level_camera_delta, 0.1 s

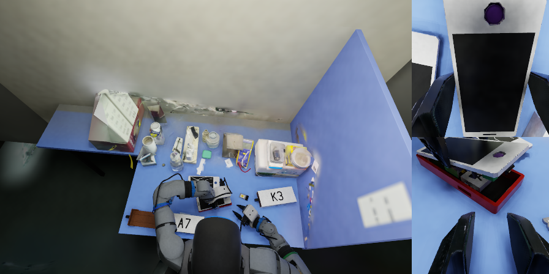R 157 987 183, -69 44 58, 64 0 77, 29. L 57 980 225, 27 96 6, 21 0 -98, 64. Camera 1026, 1 87 50, 100 -2 0

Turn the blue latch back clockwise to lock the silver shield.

R500500500500500500501 L501504500499499504489
